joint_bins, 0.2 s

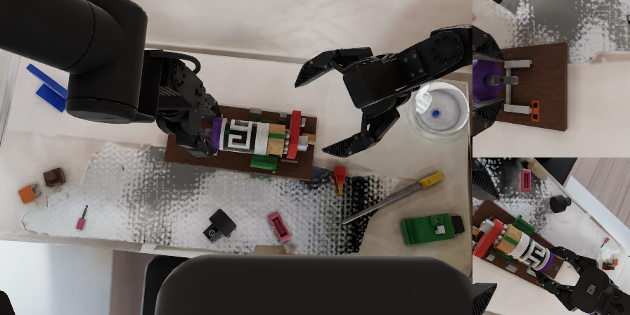R joints -122 -30 160 -106 -53 -22 24, 356 -51 160, -19 58 -79, 88 46 14, 100. L joints 65 159 26 -113 -102 -13 7, 342 99 55, -3 -30 -95, 100 -4 -2, 51. Camera 135 36 855, 21 2 -98, 9 -100 0

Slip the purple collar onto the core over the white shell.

128 128 128 128 128 128 128 237 128 128 128 128 128 128 128 32
